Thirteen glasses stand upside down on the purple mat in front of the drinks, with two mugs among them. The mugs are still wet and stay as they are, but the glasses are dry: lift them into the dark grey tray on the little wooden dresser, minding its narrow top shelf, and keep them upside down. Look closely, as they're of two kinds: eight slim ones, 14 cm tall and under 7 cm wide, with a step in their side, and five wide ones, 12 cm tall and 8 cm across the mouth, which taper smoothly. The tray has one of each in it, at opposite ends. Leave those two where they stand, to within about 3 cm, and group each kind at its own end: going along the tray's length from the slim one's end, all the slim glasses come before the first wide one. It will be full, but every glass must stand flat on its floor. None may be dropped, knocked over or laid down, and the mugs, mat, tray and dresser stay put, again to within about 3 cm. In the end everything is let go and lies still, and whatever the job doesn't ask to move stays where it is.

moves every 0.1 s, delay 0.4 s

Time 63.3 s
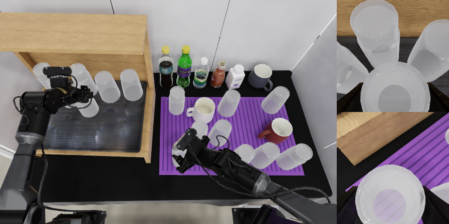C562 R510682309451576542565500576060 L423655352501577564600501498060

R497493502 L499491503504500500490
R498494502 L500494502
R498495501 L500496500
R499496501 L500497499
R500497501
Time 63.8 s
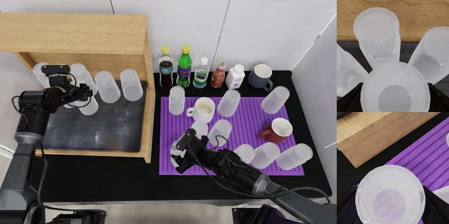C562 R509681309450575543565500576060 L423653354500575566600500499060

R500498500
hold
hold
hold
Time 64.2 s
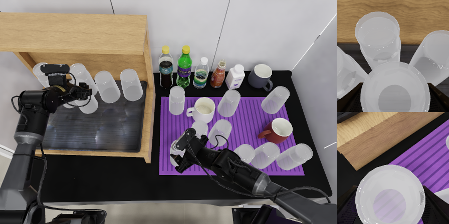C562 R508680310449574543565500576060 L423652354500574567600500499060

hold
hold
R498504499 L498506501
R496509499 L496510502
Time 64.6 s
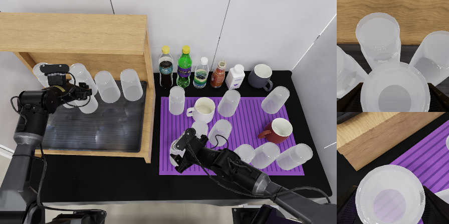C562 R508680310449574543565500576060 L423651354500574568600500499060

R495512498 L496512503
R496515498 L497513502
R497518498500499498490 L497512502
R498519498 L498513501
R499519498 L499513501
R499519498 L499514501
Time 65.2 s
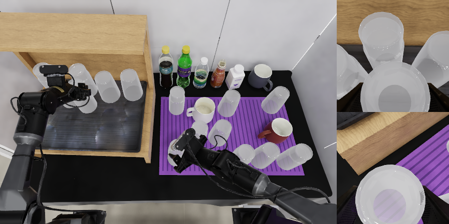C562 R507679310447572544565501576060 L422653355500573568600501499060

R500516498 L500511501
R501514498 L500509501
R501511499 L500507500
R501511499 L501507500
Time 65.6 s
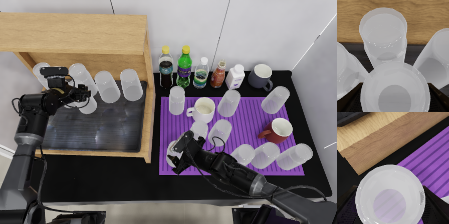C562 R506682309446571545565501576060 L421655355500573569600501499060

R501511499 L501507500
R501510499 L501506500
R501508498 L500506500
R501506499 L500505500
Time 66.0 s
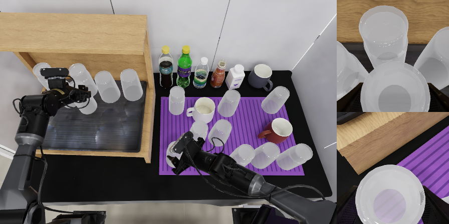C562 R506683309446571545565501576060 L421656355500573569600501499060

R501503499 L500504500
hold
hold
hold
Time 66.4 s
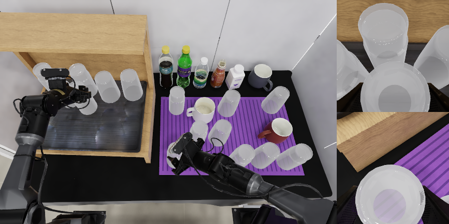C562 R506685309448573544564500577060 L421657355500573568600500499060

R500500500500500500514 L500500500501500500514
R500500500500500500510 L500500500501500500511
R500500500500500500508 L500500500500500500508
R502502499 L500503497
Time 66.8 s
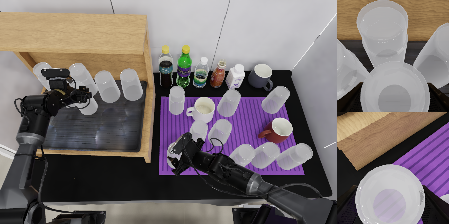C562 R506686309448573544564500577060 L421657355500573568600500499060

R502502499 L500504496
R502502499 L500504497
R505496496 L500498493
R508490494 L500492490
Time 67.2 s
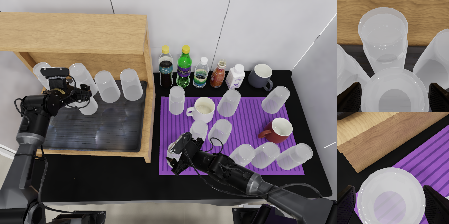C562 R505685309447572545564500577069 L421656356500571570600500499070

R513481490 L501483485
R517475487 L501476481
R525474487499502500500 L505474475
R531476488499503499500 L509475471500501500500
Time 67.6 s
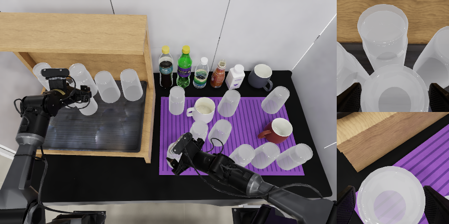C562 R506685309447573544564500577069 L421657355501573569600500499070

R536483498499507500500 L519483473499505500500
R539489506499511500500 L527489476499508500500
R539496515500514501500 L534496483500510500500
R539502519500515501500 L537501487500511501500
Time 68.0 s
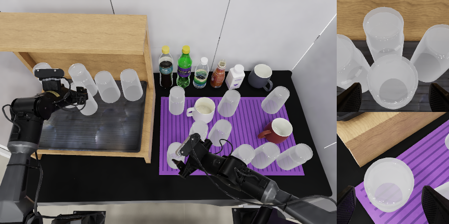C562 R512677305448572545565499576069 L422649348501573569600500498070

R538505523500516501500 L539507491499512501500
R536505525501516501500 L539509494500512501500
R534503526503516502500 L539508496501512500500
R533503527504516503500 L540507498502512499500
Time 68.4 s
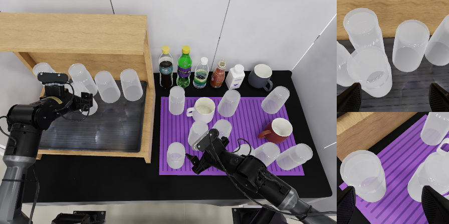C562 R524672309453571552574500567069 L431644341508572569599500489070

R534503527504516503500 L540506499503512499500
R535503527505516503500 L540507498503512500500
R536504526505516503500 L541509498502512500500
R536506525504515502500 L541510497502512500500
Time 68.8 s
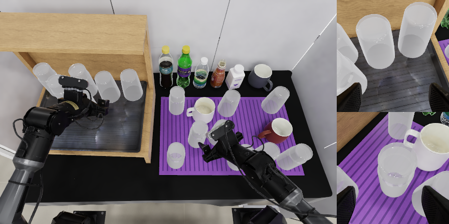C562 R536673317463570561585500552069 L445647338518573566597500474070

R537506523504515502500 L541510497502512500500
R538506522504515502500 L541510496502512500500
R538506522504515502500 L541511496502512500500
R538506522505514501500 L541512495502512500500
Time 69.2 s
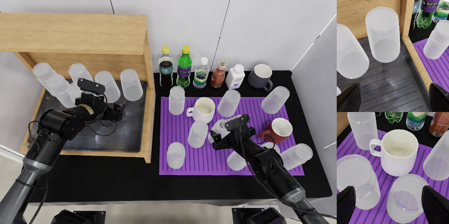C562 R548672326473564572593499536069 L458648337528570565592500461070

R538507523505514501500 L541512495502511499500
R539507523505514501500 L541513495502511499500
R539508523504513501500 L542514496502511500500
R539508522504513500500 L542515496502510500500
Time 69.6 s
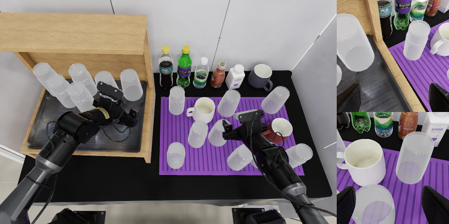C562 R560672334485559579598500519069 L471650335538569562586499449070

R539507522505512500500 L542516495501510499500
R539505523505512500500 L541515496502509499500
R540503523505511500500 L540516496502509499500
R540502524505511500500 L541517495502509499500
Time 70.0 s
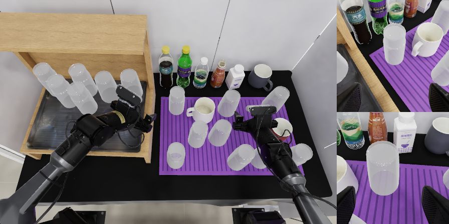C562 R572674342497554584600500504069 L484654333546567558579500438070

R540502523505511500500 L541518495502508499500
R540502523505510499500 L541519495501508499500
R541501522504510499500 L540519495501508499500
R541501522503510500500 L540519496502507499500
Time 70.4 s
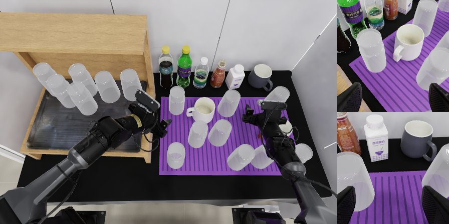C562 R585676349508550586600500491069 L496658331552566554572500431070

R528501515502507500500 L528511498502505499500
R525503513501506500500 L526509498502504499500
R525504513501505500500 L525509499502504499500
R526504513501505500500 L526510498502504498500
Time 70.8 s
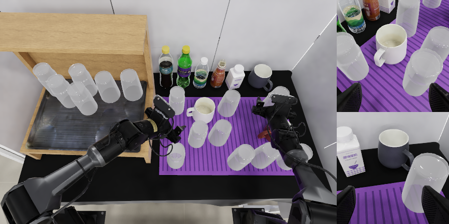C562 R598676356518546587598500480069 L508665329557566549566500425070

R519503509501504500500 L519507499501503499500
R515503508501503500500 L516505499501503499500
R514503508 L515504499501503499500
R514503508501503500500 L516505499501502499500
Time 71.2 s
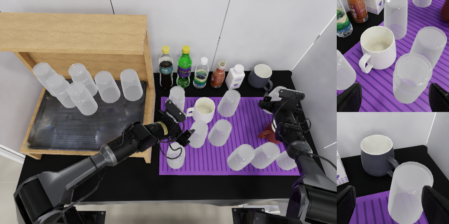C562 R606677361524545586596500473069 L516669328559566547562500421070

R513503507 L515505498
R511503507 L514504498501502499500
R511503506500502500500 L513503499
R511503506 L512503500
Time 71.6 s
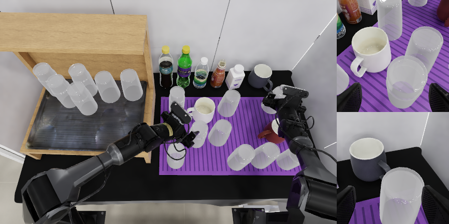C562 R610678364526545586596500471069 L520672328560566545560500420070

R511503506500502500500 L512503499502502499500
R508503504 L510502499
R506503502 L508501500
R504503500 L507500500
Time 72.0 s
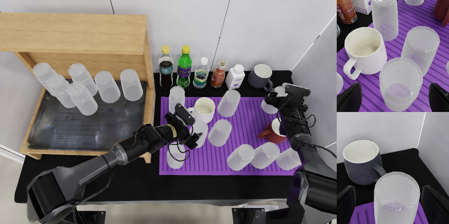C562 R613678366528544585595500469069 L523674327561566544559500419070

R504502500 L506499500
R504502500 L506499500
R504502500 L505499500
R503502500 L504500500
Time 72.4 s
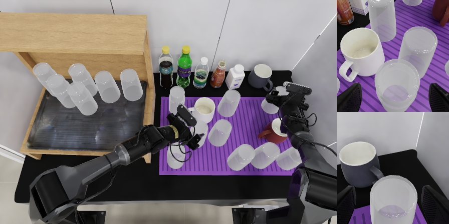C562 R614679367528544585595500468069 L524675327562565544558500419070

R502501501 L503500500
hold
hold
hold
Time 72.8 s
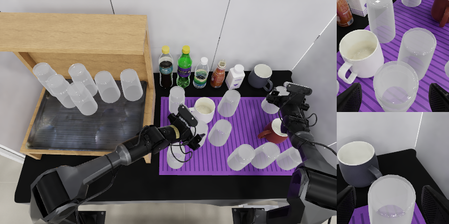C562 R615679367529545585595500468069 L525674327562565544558501418070

hold
R501509504500500500518 L503508503499500500511
R503516507500500500518 L506515505499500500511
R503517507500500500508 L506517505500500500505
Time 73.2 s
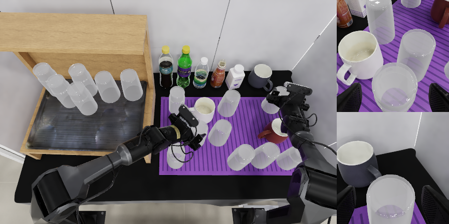C562 R615679367529545585595500468069 L526674327562565544558501418070

R503515506 L506516505
R502512506 L504514505
R502511505 L503514504
R502509505 L502513503
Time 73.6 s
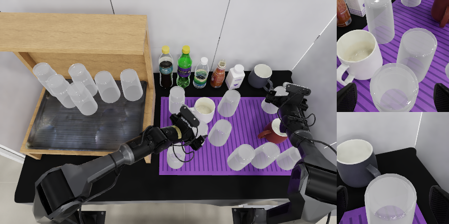C562 R616682368529545585595501467086 L527677328562565544558500418080

R501508504 L501512503
R501507504 L501511503
R501507504 L501511503
R501506504 L500510502
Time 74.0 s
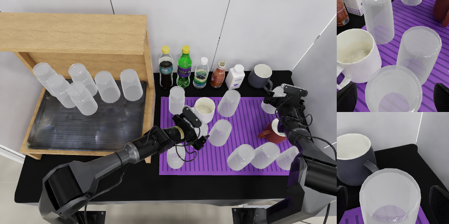C562 R617687370529545585595501467086 L529681329563564544558500418080

R500504502 L499507502
L498504501
L498504501
L497503501
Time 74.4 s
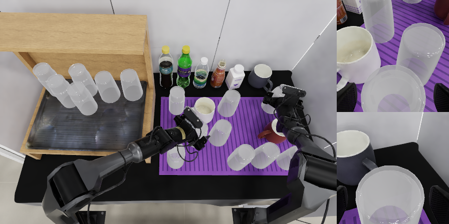C562 R617690372529545585595501467086 L530684330563564544558500418080

L497503501
L497503501
L498503500
L498502500
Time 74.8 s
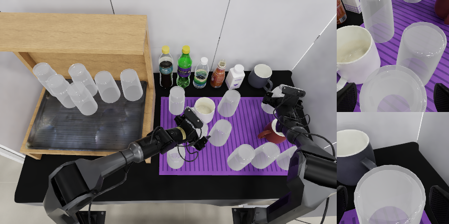C562 R617690372529544585595501467086 L531685330563564544558500418080

hold
hold
hold
hold
